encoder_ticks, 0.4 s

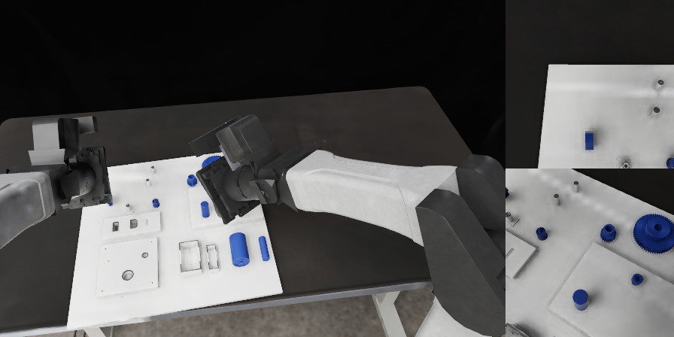R joints 34 93 63 -15 0 0, 345 -16 110, 58 40 -71, 56 -83 -1, 41. L joints -4 91 59 -11 -4 -5, 409 233 103, 72 3 -69, 4 -100 1, 34. Camera -117 0 707, 68 -9 -73, -14 -99 -1
2437,3109,2765,1878,2049,2053,41,2002,3088,2715,1917,1999,1996,34

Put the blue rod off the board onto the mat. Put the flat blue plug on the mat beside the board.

2438,3118,2768,1879,2042,2048,42,2001,3096,2707,1917,1996,1996,35
